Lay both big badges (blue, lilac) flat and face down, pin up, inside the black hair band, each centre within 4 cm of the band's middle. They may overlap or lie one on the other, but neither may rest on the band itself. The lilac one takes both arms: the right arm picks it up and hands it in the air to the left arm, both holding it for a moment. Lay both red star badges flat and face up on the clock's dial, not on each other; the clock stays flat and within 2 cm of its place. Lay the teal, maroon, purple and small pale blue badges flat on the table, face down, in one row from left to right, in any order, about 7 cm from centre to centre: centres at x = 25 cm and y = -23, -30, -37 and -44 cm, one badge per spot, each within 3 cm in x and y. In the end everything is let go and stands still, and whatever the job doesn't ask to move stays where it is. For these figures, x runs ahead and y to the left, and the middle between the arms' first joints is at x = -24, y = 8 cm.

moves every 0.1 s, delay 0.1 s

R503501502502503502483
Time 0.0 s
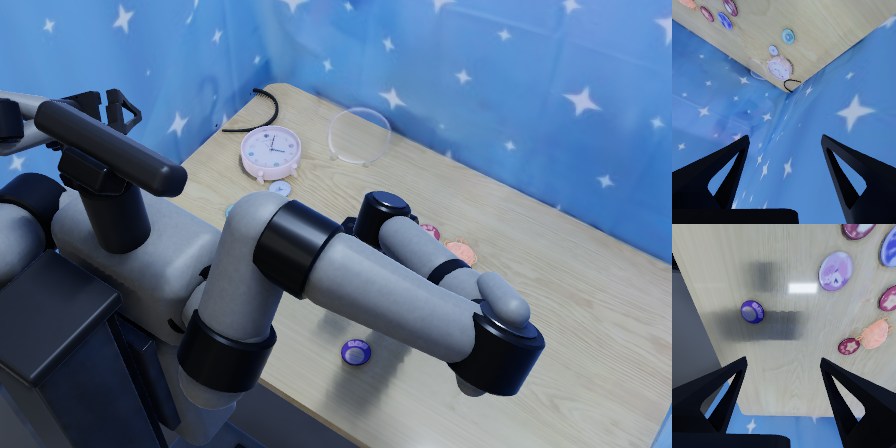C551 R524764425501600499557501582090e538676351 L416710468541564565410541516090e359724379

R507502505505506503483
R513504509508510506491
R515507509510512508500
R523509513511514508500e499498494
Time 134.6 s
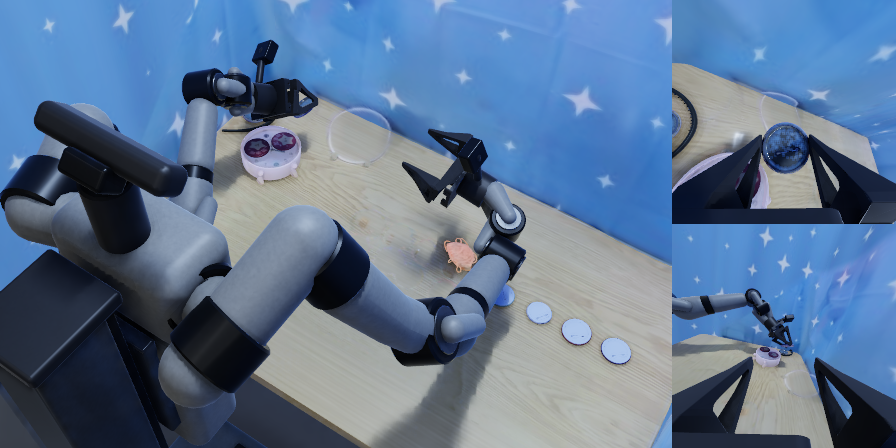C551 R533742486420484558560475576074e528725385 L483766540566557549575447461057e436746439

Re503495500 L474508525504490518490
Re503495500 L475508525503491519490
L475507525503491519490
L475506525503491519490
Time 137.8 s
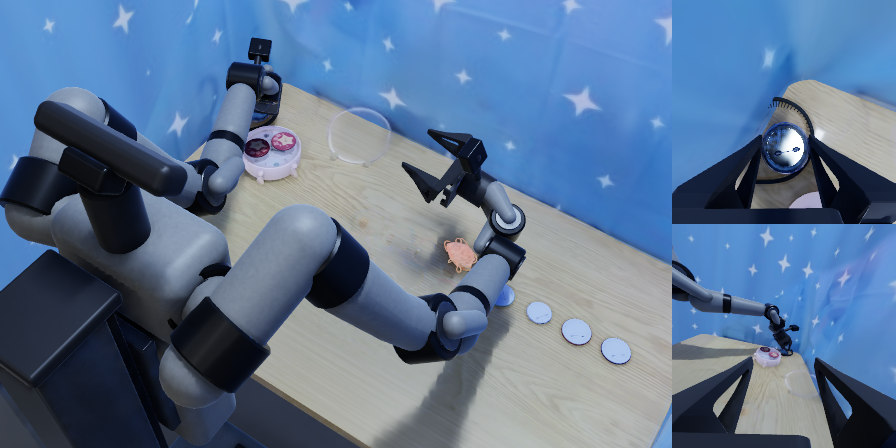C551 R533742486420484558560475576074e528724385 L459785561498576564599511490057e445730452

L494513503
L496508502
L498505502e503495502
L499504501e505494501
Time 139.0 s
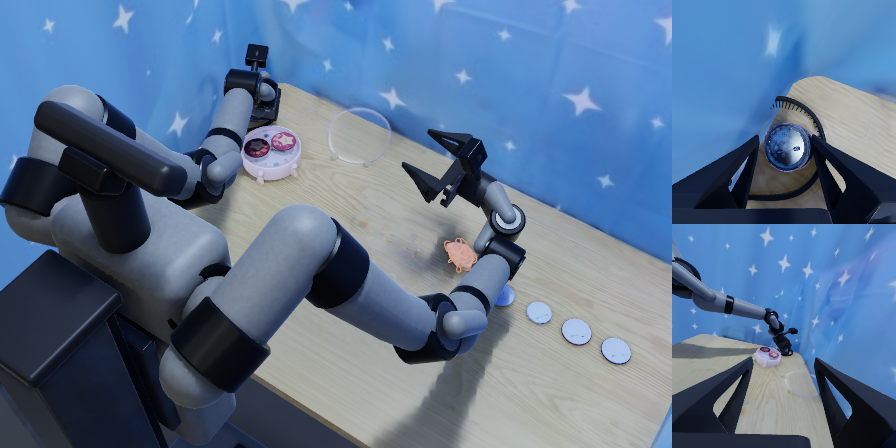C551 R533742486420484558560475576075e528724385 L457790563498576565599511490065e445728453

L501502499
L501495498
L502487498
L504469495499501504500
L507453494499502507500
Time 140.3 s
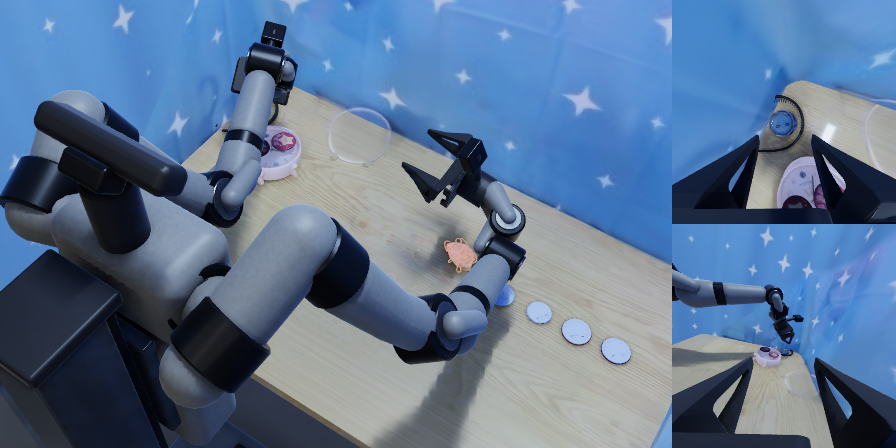C551 R533742486420484558560475576075e528724385 L463769553489577563597523488065e452730445

L497499501
L498499501
hold
hold
hold
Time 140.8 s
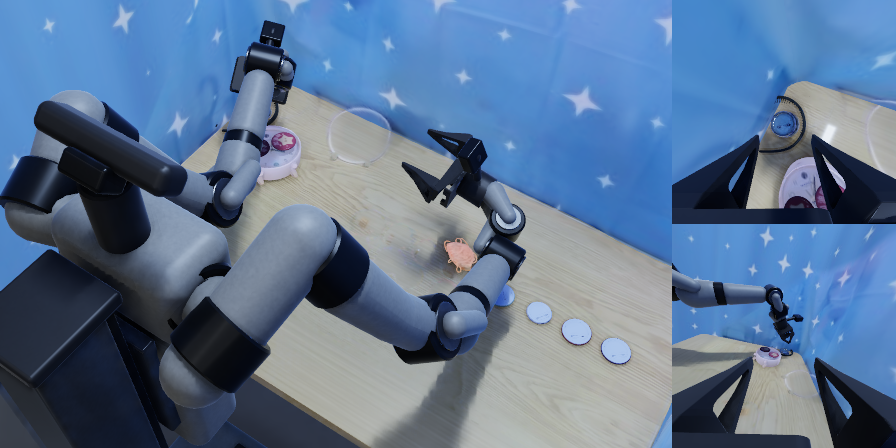C551 R533742486420484558560475576075e528724385 L462769554489577563597523488065e451730446

hold
hold
hold
hold
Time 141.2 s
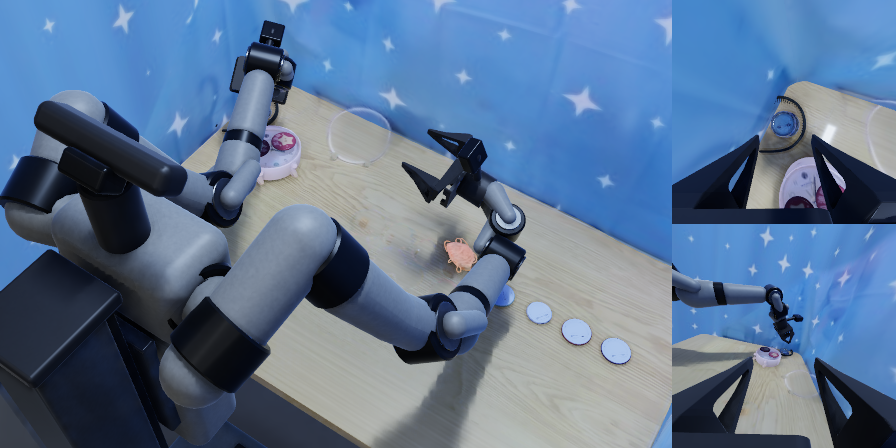C551 R533742486420484558560475576075e528724385 L462769554489577563597523488065e451730446

hold
hold
hold
hold
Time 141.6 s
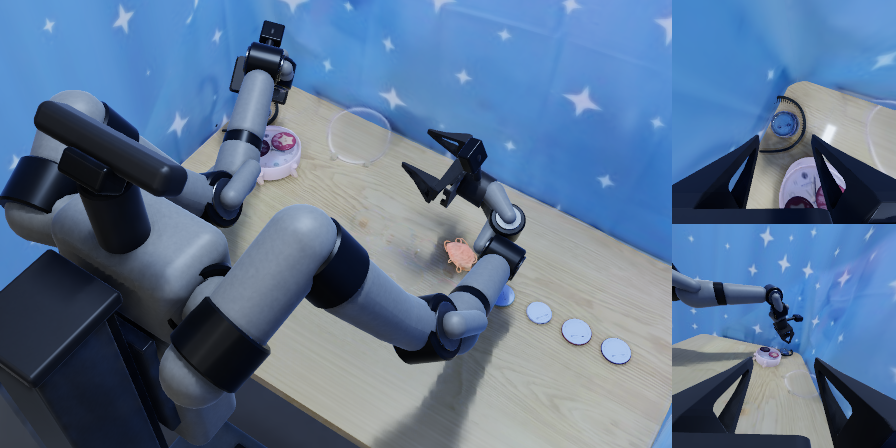C551 R533742486420484558560475576075e528724385 L462769554489577563597523488065e451730446

hold
hold
hold
hold
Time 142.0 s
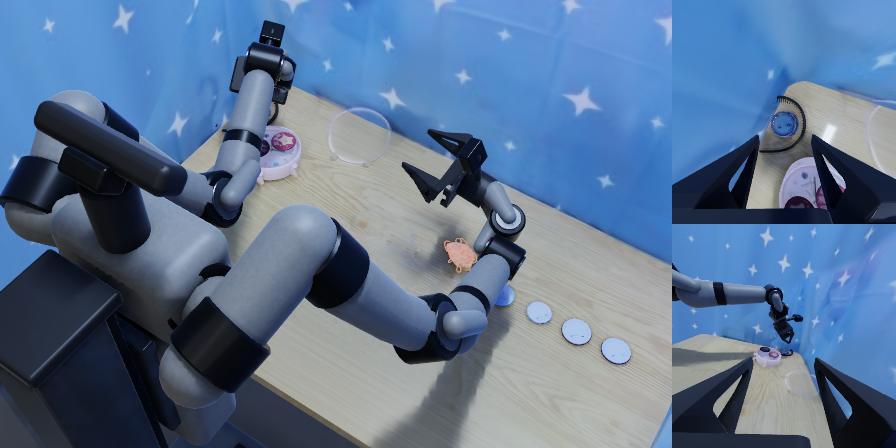C551 R533742486420484558560475576075e528724385 L462769554489577563597523488065e451730446

done
